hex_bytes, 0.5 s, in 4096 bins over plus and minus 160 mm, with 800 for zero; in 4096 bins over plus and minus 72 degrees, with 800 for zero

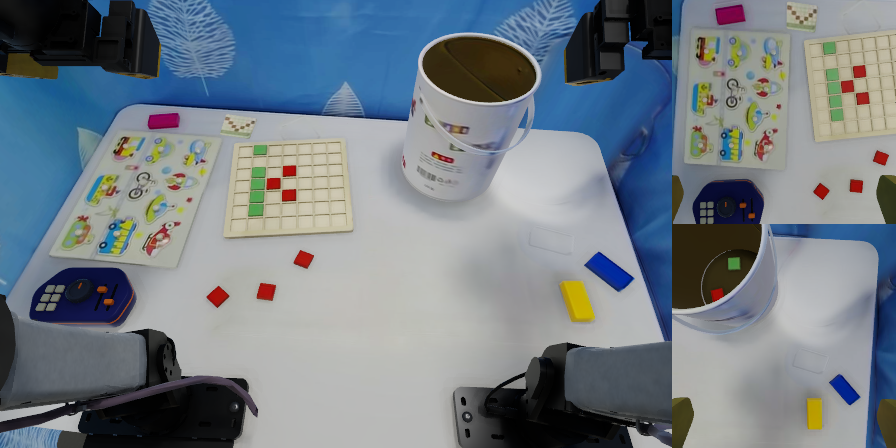R 290 252 344, 1 89 45, 100 1 -4, 94. L -249 247 359, 2 89 46, 100 -1 -4, 94. Camera 554, -1 83 55, 100 1 0

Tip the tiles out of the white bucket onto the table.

A2B75D8678B9813A1B145800800800800800800000
